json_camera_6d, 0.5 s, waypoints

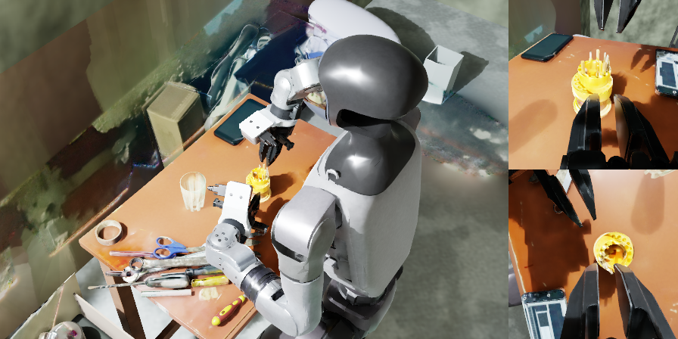R 24 -20 1256, -25 79 55, -66 -56 50, 13. L -1 50 1259, 36 -54 76, 93 27 -25, 12. Camera 1049, -1 -66 -75
{"right": {"position": [0.024, -0.020, 1.256], "rotation": [-0.707, 0.239, -0.666, -0.660, -0.561, 0.499], "gripper": 0.013}, "left": {"position": [-0.001, 0.050, 1.259], "rotation": [0.072, -0.796, -0.601, 0.929, 0.273, -0.251], "gripper": 0.012}}

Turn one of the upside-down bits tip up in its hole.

{"right": {"position": [0.021, -0.011, 1.258], "rotation": [-0.747, 0.361, -0.559, -0.653, -0.559, 0.511], "gripper": 0.012}, "left": {"position": [-0.001, 0.050, 1.258], "rotation": [0.072, -0.797, -0.600, 0.929, 0.273, -0.251], "gripper": 0.012}}
